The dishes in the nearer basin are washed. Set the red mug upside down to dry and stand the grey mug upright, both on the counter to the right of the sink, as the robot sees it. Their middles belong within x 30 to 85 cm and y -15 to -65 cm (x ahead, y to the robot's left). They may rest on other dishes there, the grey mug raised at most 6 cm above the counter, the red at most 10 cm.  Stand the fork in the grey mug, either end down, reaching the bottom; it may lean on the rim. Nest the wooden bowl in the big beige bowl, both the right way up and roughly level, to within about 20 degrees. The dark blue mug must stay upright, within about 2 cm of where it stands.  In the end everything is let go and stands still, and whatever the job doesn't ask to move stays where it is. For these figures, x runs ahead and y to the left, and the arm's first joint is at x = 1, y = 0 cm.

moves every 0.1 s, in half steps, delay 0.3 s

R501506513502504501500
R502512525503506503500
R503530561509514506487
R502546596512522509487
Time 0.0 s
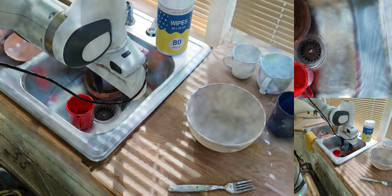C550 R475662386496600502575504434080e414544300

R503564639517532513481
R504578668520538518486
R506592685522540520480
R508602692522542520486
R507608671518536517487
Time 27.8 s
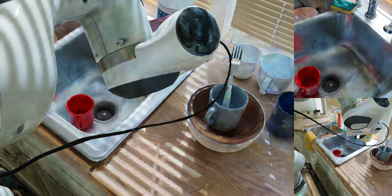C550 R495639390477583551591499542031e430549276

R398578600460424471500
R405586597462424472505
R409594596466426471505
R419616590471430470500
R426632584475434469500
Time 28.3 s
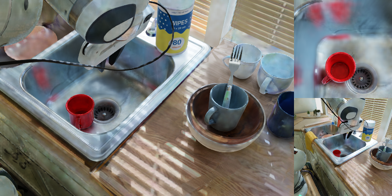C550 R469652408475595516560503580036e429546301

R442646572480444472500
R459652564488452474500
R479634548493464480500
R492612537498474485500
R503576528500482492500
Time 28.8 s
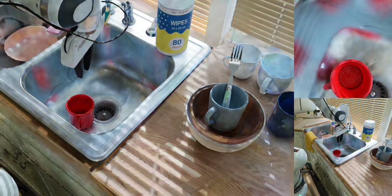C550 R450674422489599491526511596040e420550329

R507550522503488497500
R507524520504492501500
R505508520506496502500
R503502519505496503500
R502500517505498503500
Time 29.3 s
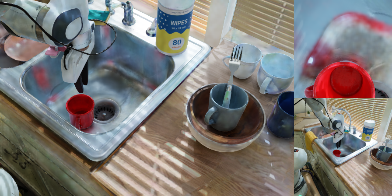C550 R448693425499599485515515598040e415557344

R500502516505496503500
R500502515505496503500
R501504513
R502504509
R503504505
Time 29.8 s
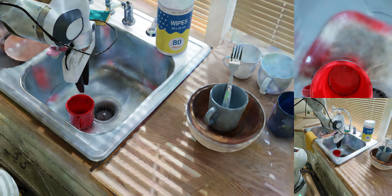C550 R448693426499599486514514598040e415558345

R501504502
hold
hold
hold
hold
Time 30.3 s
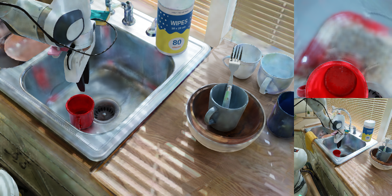C550 R448694427498599488512512598040e415558346

hold
R496504499
R492510500
R486526498
R485542496
R486556492
R488564489
R493562486
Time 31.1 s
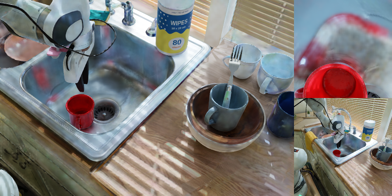C550 R447695428498599488512512599040e415559347

R496556484
R499540487
R499528487
R499512489
R498502491
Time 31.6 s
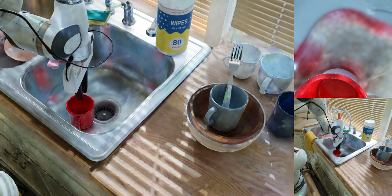C550 R445706427498599488512512598040e414563352

R498498493
R498496493
R498498493
R496498493
R496496493
R498496493
R497494495
R497494497
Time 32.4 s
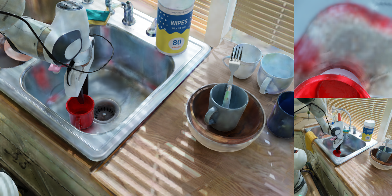C550 R445709426499599488512512598040e414565354

R497492497
R499492498
R499494498
hold
hold
hold
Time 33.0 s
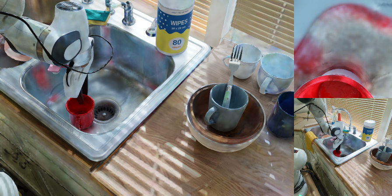C550 R445709426498599488512512598040e414565354

hold
hold
R501502502500500500461
R501502502500500500461
R501502502500500500476
R502498501498500499489
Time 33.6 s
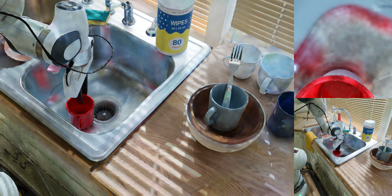C550 R445708426498599488512512598032e414564353

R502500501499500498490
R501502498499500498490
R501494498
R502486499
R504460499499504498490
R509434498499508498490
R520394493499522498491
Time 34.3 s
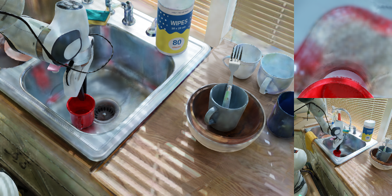C550 R445708426498599488513512599012e414563352

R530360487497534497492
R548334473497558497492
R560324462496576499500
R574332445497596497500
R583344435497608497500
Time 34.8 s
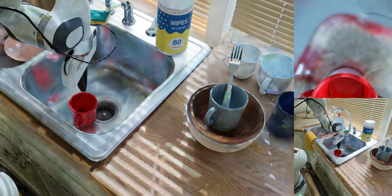C550 R448695426496599489523511597000e417558345

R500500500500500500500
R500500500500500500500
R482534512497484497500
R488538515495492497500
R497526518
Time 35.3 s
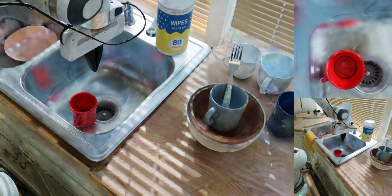C550 R460667419490599494563511577000e423549326

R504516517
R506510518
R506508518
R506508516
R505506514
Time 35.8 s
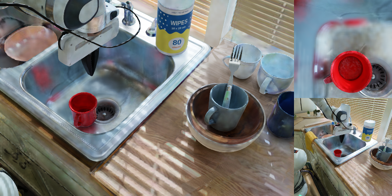C550 R457671419491599492559512580000e422549327

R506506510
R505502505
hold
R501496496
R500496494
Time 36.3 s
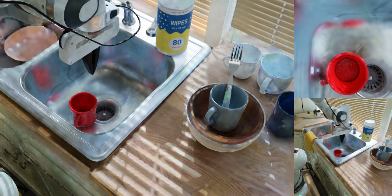C550 R457672421492599491559512580000e421550330

R498496493
R495496495
R495496495
R495496495
R492504498500492500518
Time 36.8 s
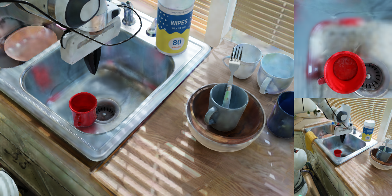C550 R458673422492599491559512580000e421551331

R487512503500484500518
R476542512500464500530
R467572523500448500519
R462604534499436498513
R463626540499432496505
R474616537497444495500
R486596531497458495500
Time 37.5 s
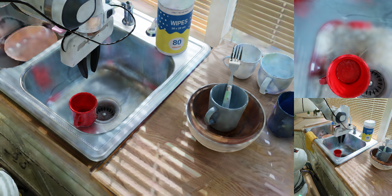C550 R454676423493599491543512590037e420552333

R502558523499476498500
R510528519500488500500
R512510516
R509504513
R506504510
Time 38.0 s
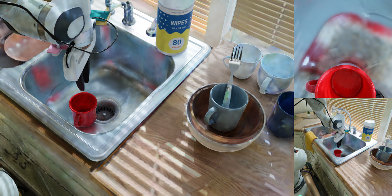C550 R448693427498599487514513598040e416558345

R500508506
R501508504
R501508502
R503506503
R501504502
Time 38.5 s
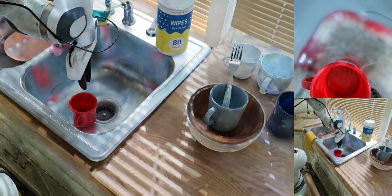C550 R450693428498599488512512598040e417558346

R501504502
hold
hold
hold
hold
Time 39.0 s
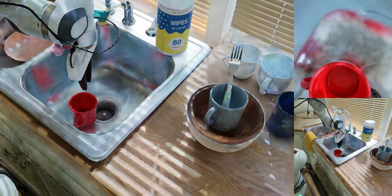C550 R450693428498599487512513598040e417559346

hold
R496504501
R494510500
R488526499
R484542498
R485556496
R487564493
R492562490
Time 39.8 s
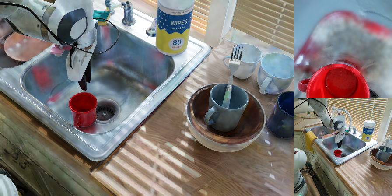C550 R449695429498599488512512598040e417560347

R497558487
R499542487
R501528490
R500512492
R498502493
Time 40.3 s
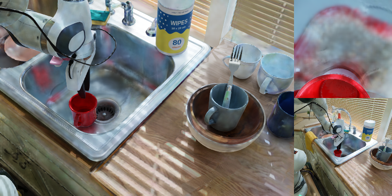C550 R447706429498599487513513598040e416564353

R497498495
R497496495
R497496495
R498496493
R498496493
R498496493
R498496493
R498496493
R497494495
R497494497
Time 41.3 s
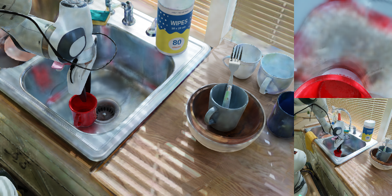C550 R447709428498599487512513598040e417566355

R497492497
R498494499
R501496498
hold
hold
